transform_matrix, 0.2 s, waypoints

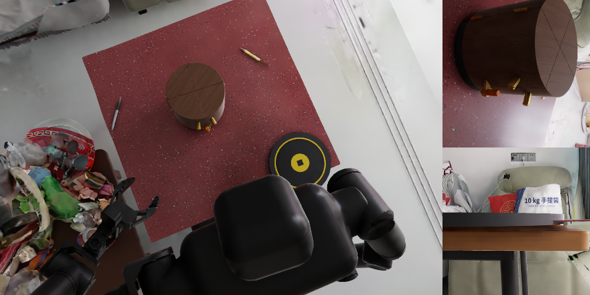R 5 -276 6, 100 -7 0, -1 0 -100, 30. L 252 246 240, 48 -74 -47, -84 -54 0, 86. Camera 138 42 1349, 12 -5 -99, -38 -92 0
right matrix: -0.073 -0.005 0.997 0.005 -0.997 -0.003 -0.073 -0.276 0.004 -1.000 -0.005 0.006; gripper: 0.030
left matrix: 0.252 -0.840 0.480 0.252 -0.392 -0.542 -0.743 0.246 0.885 -0.001 -0.466 0.240; gripper: 0.086

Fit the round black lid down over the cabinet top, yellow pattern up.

right matrix: -0.068 -0.003 0.998 0.019 -0.998 -0.004 -0.068 -0.276 0.004 -1.000 -0.003 0.007; gripper: 0.000
left matrix: 0.252 -0.840 0.481 0.252 -0.392 -0.543 -0.743 0.247 0.885 -0.001 -0.466 0.240
